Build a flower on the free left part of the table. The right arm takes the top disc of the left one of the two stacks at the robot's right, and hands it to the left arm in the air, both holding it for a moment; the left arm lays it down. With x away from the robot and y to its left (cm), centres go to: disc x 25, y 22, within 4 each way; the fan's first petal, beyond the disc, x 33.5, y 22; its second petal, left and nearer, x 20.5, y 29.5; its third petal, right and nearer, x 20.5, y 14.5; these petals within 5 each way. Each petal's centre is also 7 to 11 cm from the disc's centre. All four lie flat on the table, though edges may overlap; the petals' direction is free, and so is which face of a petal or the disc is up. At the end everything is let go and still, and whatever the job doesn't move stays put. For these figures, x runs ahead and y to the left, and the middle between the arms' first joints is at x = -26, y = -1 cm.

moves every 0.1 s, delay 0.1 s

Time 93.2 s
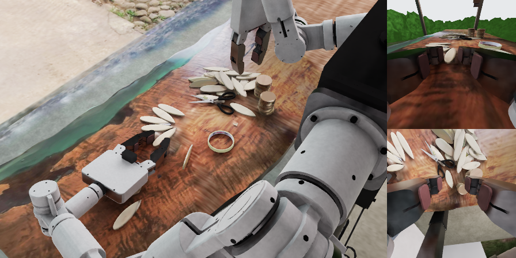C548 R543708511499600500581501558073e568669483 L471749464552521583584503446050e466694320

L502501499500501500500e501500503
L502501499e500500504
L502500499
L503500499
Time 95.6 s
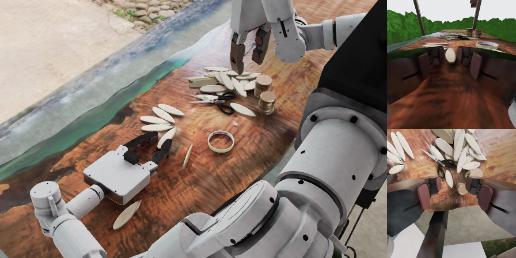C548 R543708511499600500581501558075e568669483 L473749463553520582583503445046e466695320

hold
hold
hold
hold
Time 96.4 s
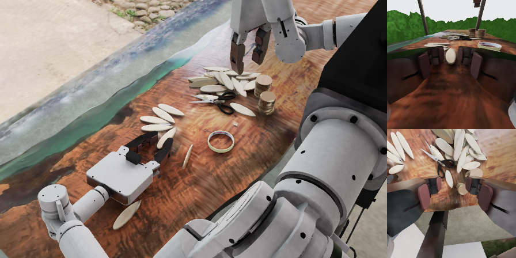C548 R543708511499600500581501558074e568669483 L474749464549520585586503449045e469698314

L500502501499500500490
L500500500499500500485
L500500499500500500508
hold
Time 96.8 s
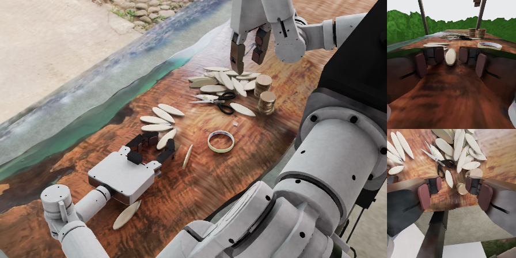C548 R543708511499600500581501558073e568669483 L474749464549520585586503449029e470699313

L500500500500500500508
hold
hold
hold
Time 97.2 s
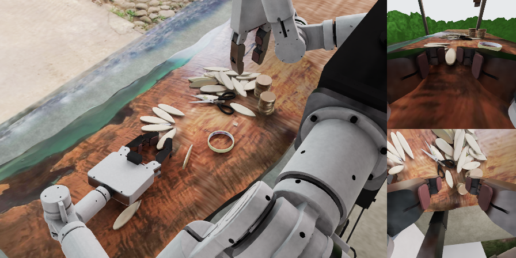C548 R543708511499600500581501558075e568669483 L474749464549520585586503449032e470699313

L500500500500500500505
hold
hold
hold
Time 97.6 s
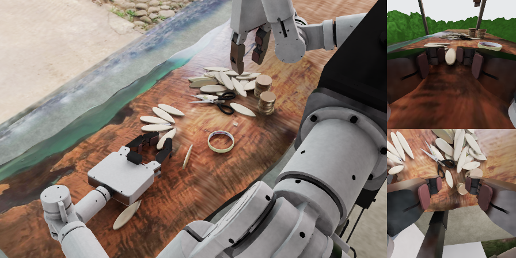C548 R543708511499600500581501558072e568669483 L474749464549520585586503449031e470699313

hold
hold
hold
hold
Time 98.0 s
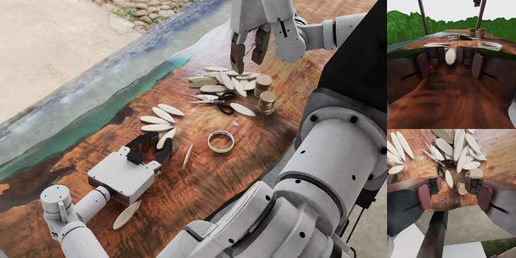C548 R543708511499600500581501558073e568669483 L474749464549520585586503449031e470699313

hold
hold
hold
hold
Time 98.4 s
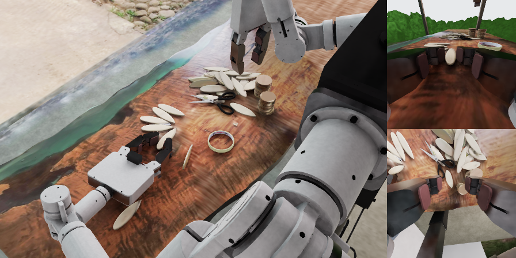C548 R543708511499600500581501558072e568669483 L474749464549520585586503449031e470699313

hold
hold
hold
hold
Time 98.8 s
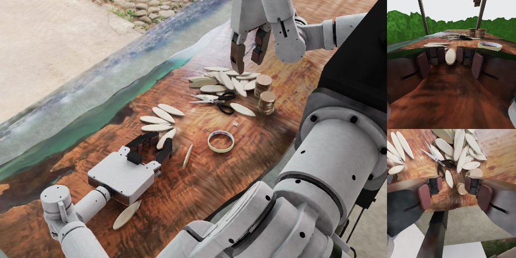C548 R543708511499600500581501558072e568669483 L474749464549520585586503449031e470699313

hold
hold
hold
hold
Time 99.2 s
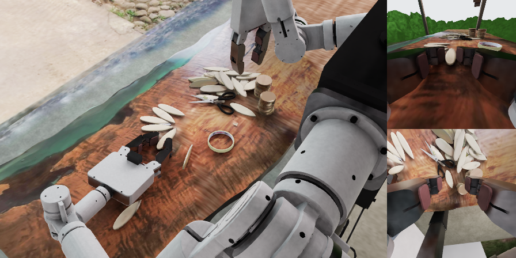C548 R543708511499600500581501558073e568669483 L474749464549520585586503449031e470699313

hold
hold
hold
hold
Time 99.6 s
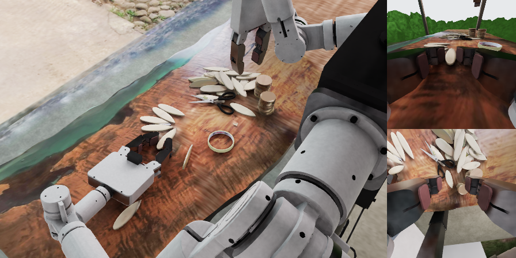C548 R543708511499600500581501558074e568669483 L474749464549520585586503449031e470699313

hold
hold
hold
hold
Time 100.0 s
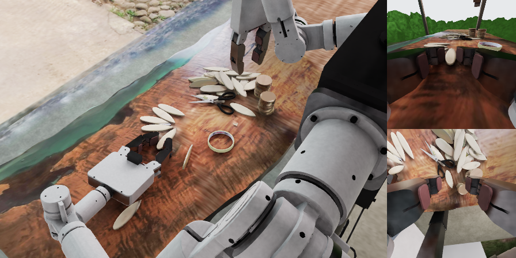C548 R543708511499600500581501558075e568669483 L474749464549520585586503449031e470699313

hold
hold
hold
hold
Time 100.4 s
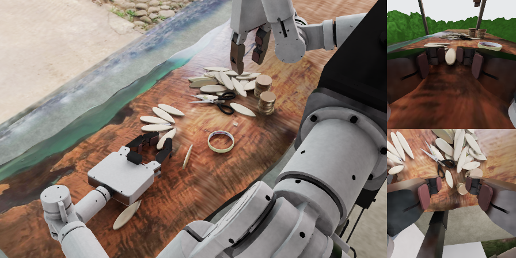C548 R543708511499600500581501558075e568669483 L474749464549520585586503449031e470699313

hold
hold
L500501500
hold
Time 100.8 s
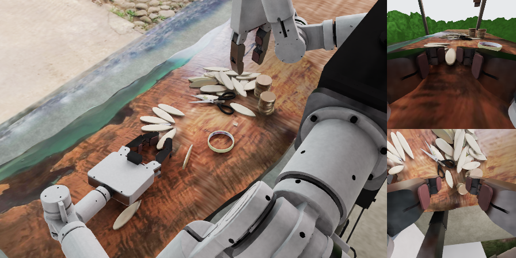C548 R543708511499600500581501558075e568669483 L474749464549520585586503449031e470699313

L500499501
L500499500
L499495499
L499491499
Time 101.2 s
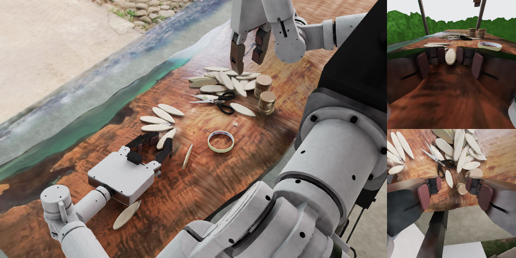C548 R543708511499600500581501558075e568669483 L474749464549520585586503449031e469698313

L497480495
L495471490
L496482493
L498496497
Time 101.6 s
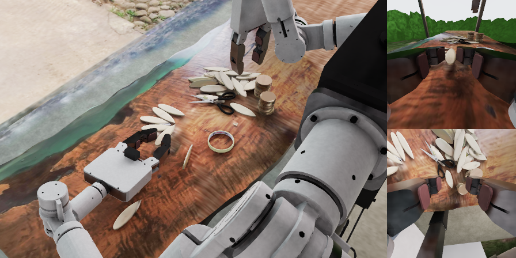C548 R543708511499600500581501558074e568669483 L473741461549521585586503449031e468697308

hold
hold
hold
hold
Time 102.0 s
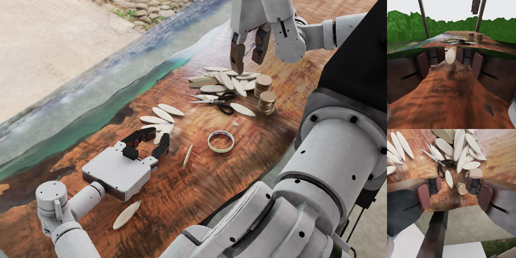C548 R543708511499600500581501558074e568669483 L472740461549521585586503449031e468697307

hold
hold
hold
hold
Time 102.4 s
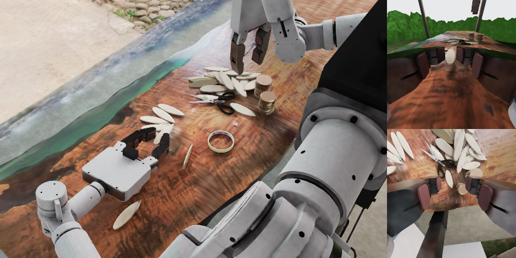C548 R543708511499600500581501558073e568669483 L472740461549521585586503449031e468697307

hold
hold
hold
hold
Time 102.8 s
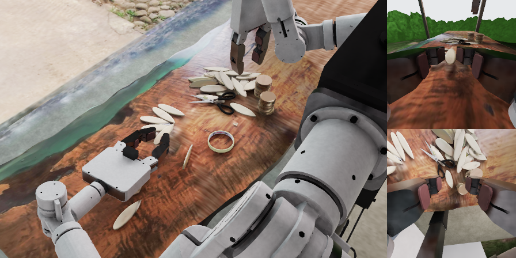C548 R543708511499600500581501558072e568669483 L472740461549521585586503449031e468697307

hold
hold
hold
hold
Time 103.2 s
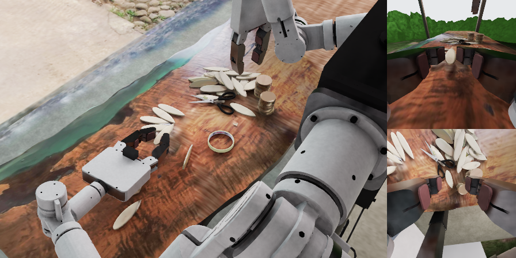C548 R543708511499600500581501558072e568669483 L472740461549521585586503449031e468697307

hold
L501500494501499499500e506504494
L501501475502497498500e521515478
L499506450502495498500e539523459
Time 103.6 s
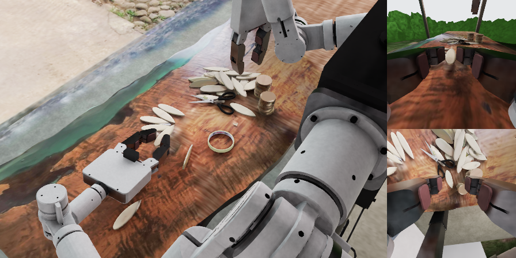C548 R543708511499600500581501558072e568669483 L473740459548519585587502450031e471699304

L498512430501493498500e552524446
L497517422499492500500e556518443
L499518427497493502500e551510450
L501514450497496502500e534503467
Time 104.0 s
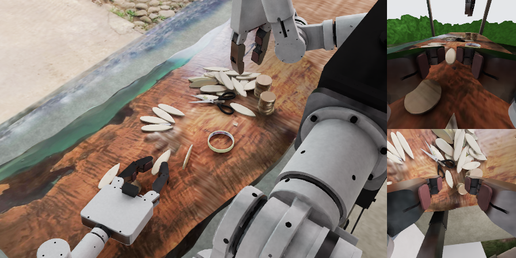C548 R543708511499600500581501558072e568669483 L472744431540518590591502459031e489707285

L501506480e513500487
L500501496
hold
hold
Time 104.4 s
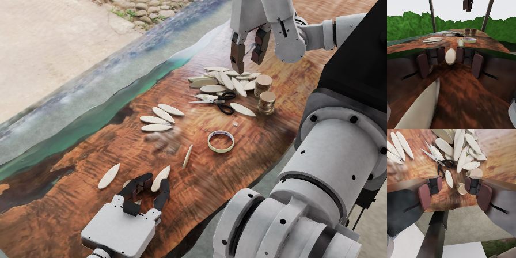C548 R543708511499600500581501558073e568669483 L473748422538521590592502461031e496707278

hold
hold
hold
hold
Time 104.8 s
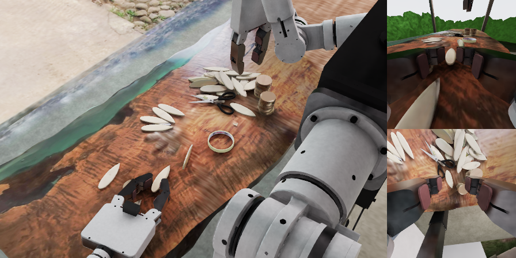C548 R543708511499600500581501558074e568669483 L472748422538521590592502461031e496707278

hold
hold
hold
hold
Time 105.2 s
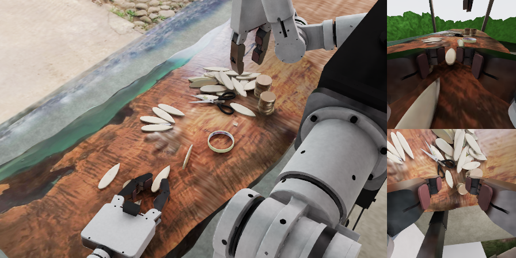C548 R543708511499600500581501558075e568669483 L472748422538521590592502461031e496707278

hold
hold
hold
hold
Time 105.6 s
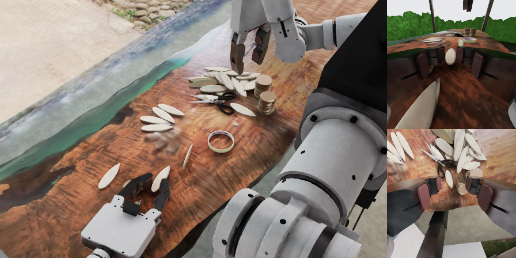C548 R543708511499600500581501558075e568669483 L472748422538521590592502461031e496707278

hold
hold
hold
hold
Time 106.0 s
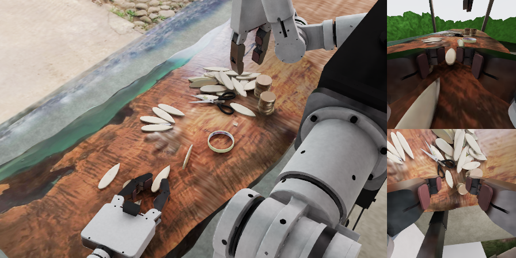C548 R543708511499600500581501558075e568669483 L472748422538521590592502461031e496707278

hold
hold
hold
L501504500
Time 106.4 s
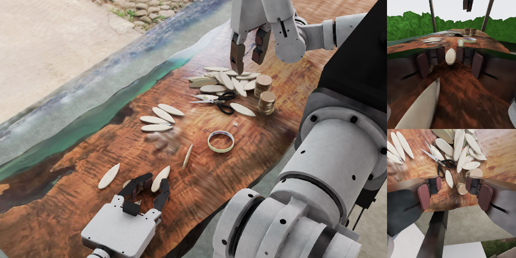C548 R543708511499600500581501558075e568669483 L472748422538521590592502461031e496707278

L500507500
L500504500500500500518
L500501501500500500518
L500497500500500500506
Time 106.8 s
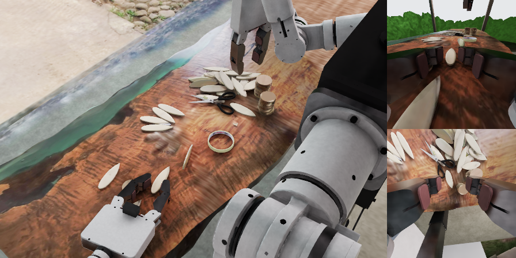C548 R543708511499600500581501558074e568669483 L472749422538521590592503461044e496707279

L500494500500500500507
L500490500500500500523
L500487500500500500529
L500484500500500500508
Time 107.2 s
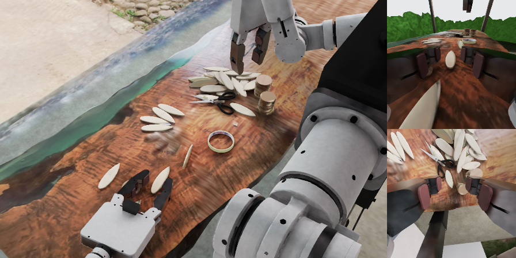C548 R543708511499600500581501558073e568669483 L472746422538521590592503461070e496707278

L500481500
L496471491
L492463481500500501507
L489461473
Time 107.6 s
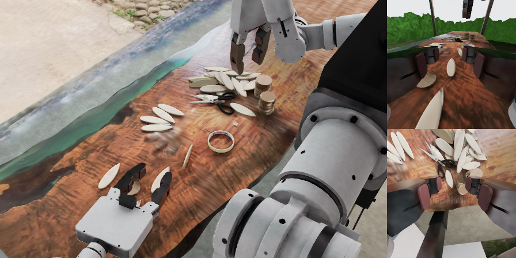C548 R543708511499600500581501558073e568669483 L471735420537521590592502461072e495705274

L487462468
L485464467500500500507
L485465467
L487471471
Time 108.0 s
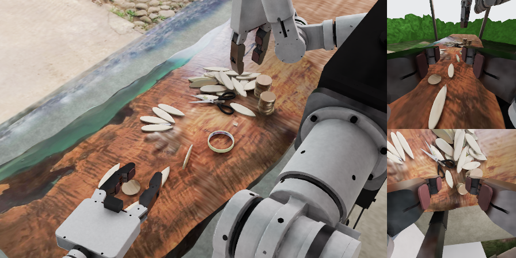C548 R543708511499600500581501558072e568669483 L466719407538520590592502461068e493698265

L490476476499500501508
L494487487
L498497497
L500500500500500500507
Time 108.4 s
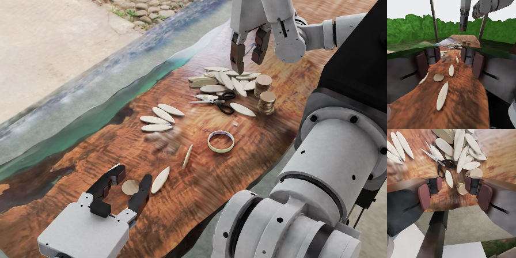C548 R543708511499600500581501558072e568669483 L462710399537521590592503461071e491693260

hold
hold
L500500500500500500508
hold
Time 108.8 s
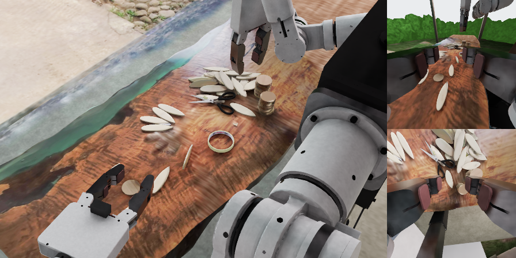C548 R543708511499600500581501558072e568669483 L462710399537521590592503461072e491693260

hold
L500500500500500500507
hold
hold
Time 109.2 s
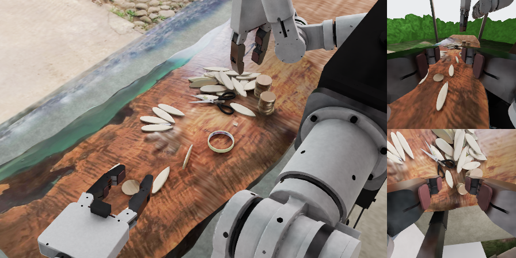C548 R543708511499600500581501558072e568669483 L462710399537521590592503461068e491693260

L500500500500500500507
hold
hold
L500500500501500500507
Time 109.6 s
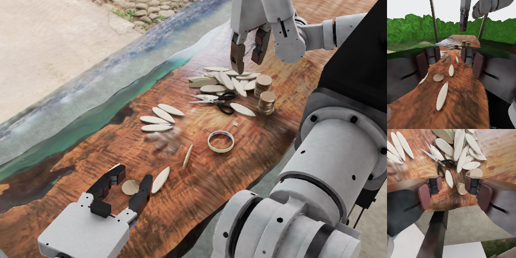C548 R543708511499600500581501558071e568669483 L462710399537521590592503461071e491694260

hold
hold
L500500500500500500505
hold
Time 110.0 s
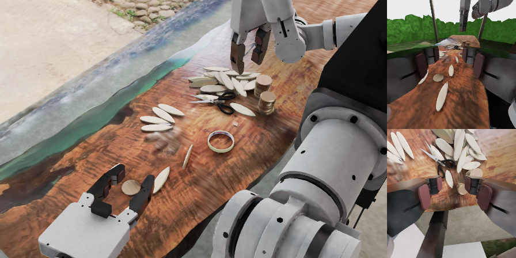C548 R543708511499600500581501558072e568669483 L462710399537521590592503461071e491694260

hold
hold
hold
hold
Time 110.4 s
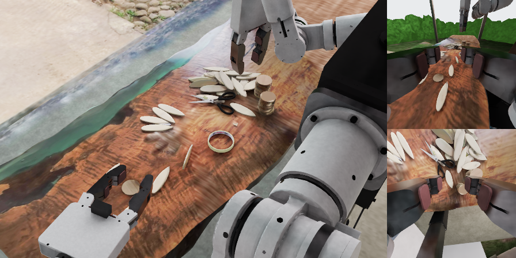C548 R543708511499600500581501558072e568669483 L462710399537521590592503461069e491694260

hold
hold
hold
hold
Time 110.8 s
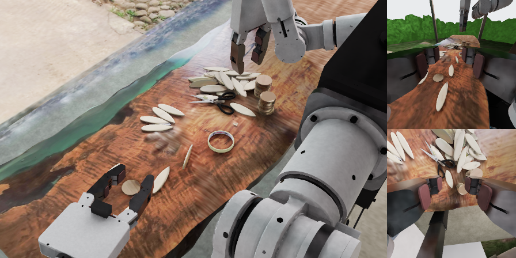C548 R543708511499600500581501558073e568669483 L462710399537521590592503461073e491694260

hold
L500500500499500500506
hold
hold
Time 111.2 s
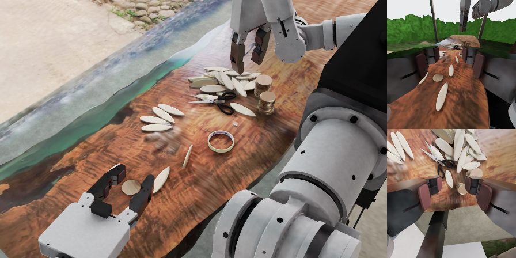C548 R543708511499600500581501558071e568669483 L462710399537521590592503461073e491694260

L500500500500500500506
hold
hold
L500500500500500500506
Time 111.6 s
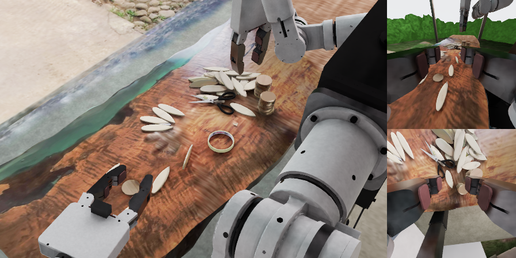C548 R543708511499600500581501558074e568669483 L462710399537521590592503461070e491694260

hold
hold
L500500500500500500507
hold
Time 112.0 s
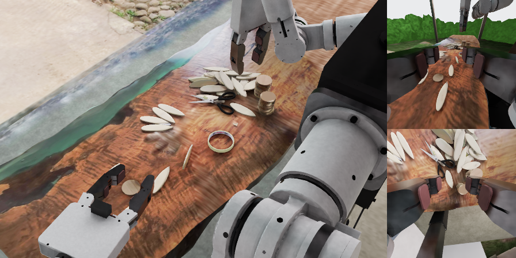C548 R543708511499600500581501558075e568669483 L462710399537521590592503461073e491694260

hold
L500500500500500500506
hold
hold
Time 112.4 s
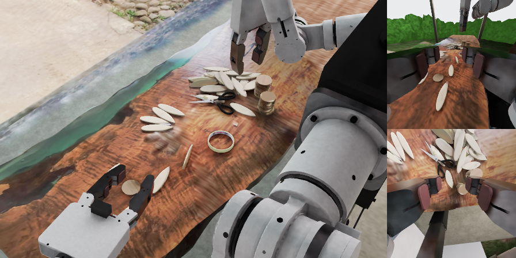C548 R543708511499600500581501558075e568669483 L462710399537521590592503461069e491694260

L500500500500500500508
hold
hold
L500500500500500500507
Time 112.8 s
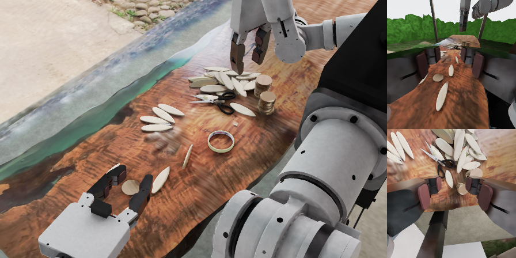C548 R543708511499600500581501558075e568669483 L462710399537521590592503461071e491694260

hold
hold
L500501500500500500508
hold
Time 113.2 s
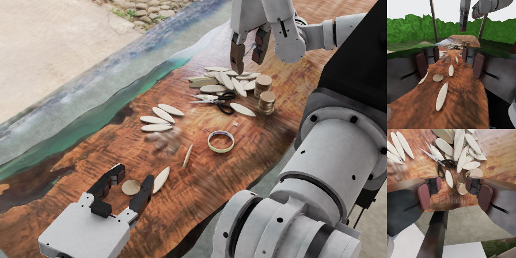C548 R543708511499600500581501558075e568669483 L462710399537521590592503461072e491694260

hold
L500500500500500500508
hold
hold
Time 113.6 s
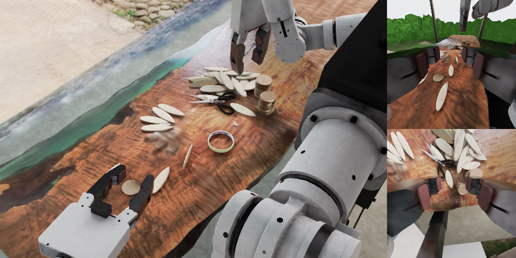C548 R543708511499600500581501558074e568669483 L462710399537521590592503461069e491694260

L500499500500500500507
hold
hold
L500500500500500500508
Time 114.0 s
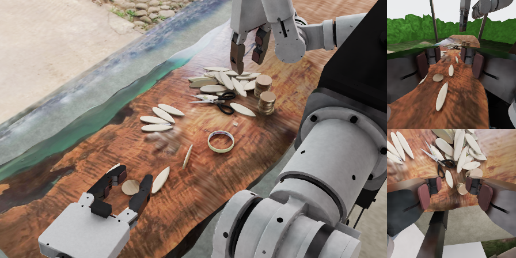C548 R543708511499600500581501558073e568669483 L462710399537521590592503461070e491694260

hold
hold
L500500500500500500508
hold
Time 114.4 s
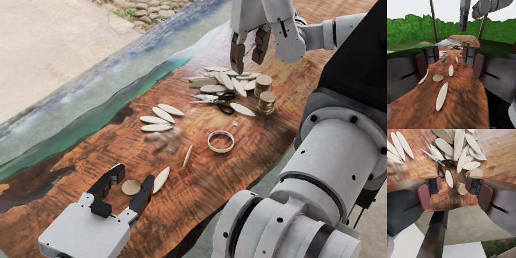C548 R543708511499600500581501558073e568669483 L462710399537521590592503461072e491694260

hold
L500500500500500500506
hold
hold
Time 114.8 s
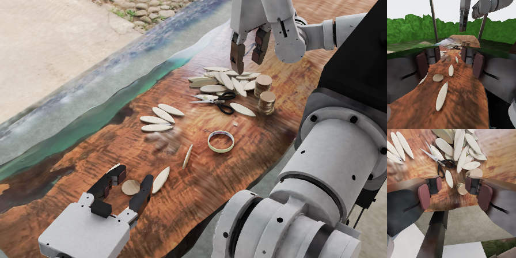C548 R543708511499600500581501558074e568669483 L462710399537521590592503461068e491694260

L500501500500500500507
hold
hold
L500499500500500500507
